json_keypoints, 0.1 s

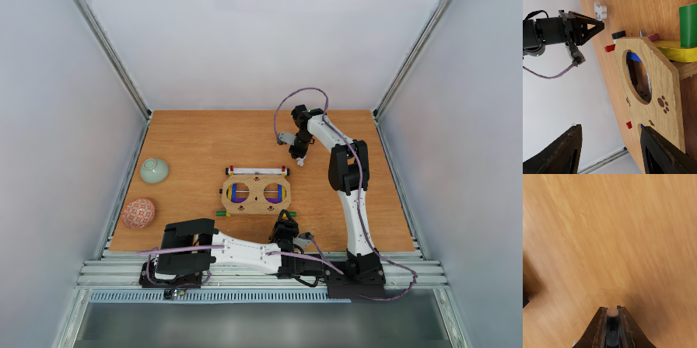R 471 -141 31, 4 15 -99, 92 -38 -2, 8. L 157 -66 131, 94 -5 -34, -32 28 -91, 42. Camera -107 4 858, 51 0 -86, 0 -100 0
{"right": {"points": [466.2, -158.9, 149.2, 457.9, -136.0, 30.9, 483.8, -146.7, 30.3]}, "left": {"points": [44.7, -60.4, 171.4, 147.7, -57.1, 102.3, 167.3, -74.4, 158.8]}}

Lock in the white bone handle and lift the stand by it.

{"right": {"points": [446.0, -162.4, 187.4, 439.6, -139.8, 69.3, 457.6, -148.5, 68.4]}, "left": {"points": [44.6, -58.0, 168.8, 147.4, -56.2, 99.4, 167.0, -73.9, 156.3]}}
